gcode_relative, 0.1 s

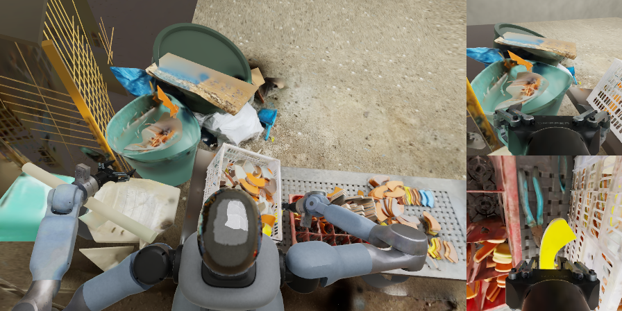R 375 -249 118, 30 38 -88, 2 92 40, 34. L 422 453 431, 77 -31 -56, -37 -93 0, 103. Camera -152 0 1447, 53 0 -85, 3 -100 2

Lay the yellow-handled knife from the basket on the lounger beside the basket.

T1 G91 G1 X-0.3 Y10.7 Z-12.1 A-0.9 B1.2 C0.6 S0.0
